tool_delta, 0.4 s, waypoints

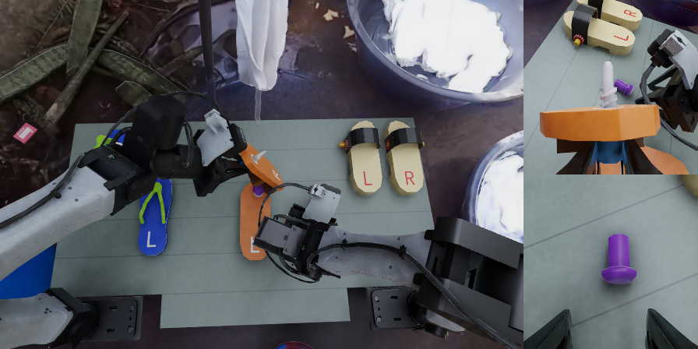R 127 751 154, 17 80 58, 94 5 -34, 47. L -25 591 211, 81 57 16, 31 -18 -94, 17. Camera 883, 2 95 31, 100 -2 0

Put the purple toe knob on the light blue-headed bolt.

R501512510495505496499 L500500500500500500483
